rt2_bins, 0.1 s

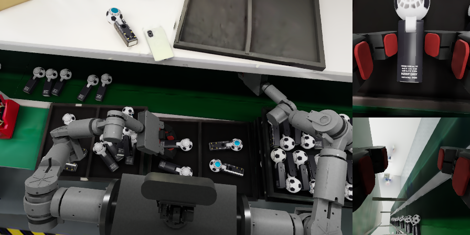R 828 -177 256, 78 60 -20, -4 -26 -96, 106. L 349 44 37, 6 -48 -87, -100 -8 -2, 24. Camera -15 10 1226, 41 3 -91, 11 -99 2

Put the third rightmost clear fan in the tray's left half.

0 128 128 128 128 128 128 0 128 128 128 128 128 128 218
